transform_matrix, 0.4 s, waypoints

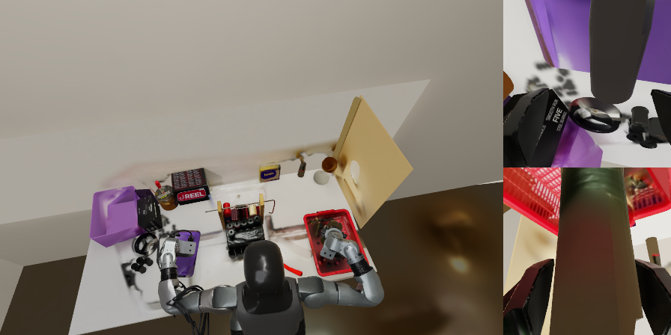R 227 -295 212, 52 -29 -80, 50 87 1, 56. L 257 372 98, 29 17 -94, -95 19 -25, 81. Camera -132 45 1238, 56 -3 -83, -8 -100 -2
right matrix: -0.695 0.496 0.520 0.227 0.402 0.868 -0.291 -0.295 -0.596 0.007 -0.803 0.212; gripper: 0.056
left matrix: -0.139 -0.947 0.289 0.257 -0.966 0.194 0.173 0.372 -0.219 -0.255 -0.942 0.098; gripper: 0.081

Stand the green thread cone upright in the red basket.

right matrix: -0.696 0.495 0.519 0.227 0.401 0.869 -0.291 -0.295 -0.595 0.006 -0.804 0.212; gripper: 0.015
left matrix: -0.107 -0.969 0.222 0.245 -0.972 0.150 0.183 0.380 -0.211 -0.196 -0.958 0.088
